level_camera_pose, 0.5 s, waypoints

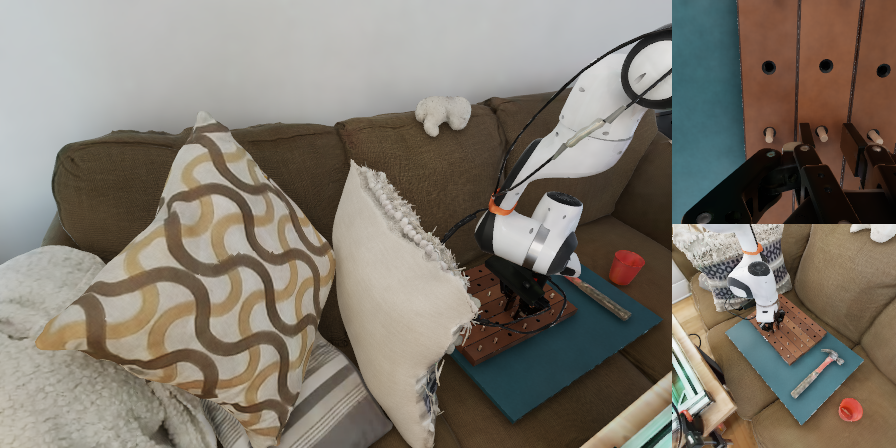R 488 794 712, 0 100 0, -47 0 88, 28. Camera 880, 3 60 80, 100 -5 0
R622698428500600500453500588028

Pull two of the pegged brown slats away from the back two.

R622699428500600501453499588028
